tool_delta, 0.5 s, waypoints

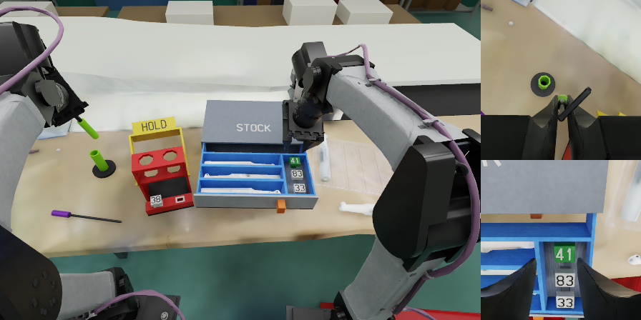R 149 462 431, -3 92 39, 100 4 -2, 42. L -369 372 440, -44 54 72, 78 -18 61, 9. Camera 628, 2 77 64, 100 -2 0

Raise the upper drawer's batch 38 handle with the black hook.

R516488495519510525501 L458550444480477475491
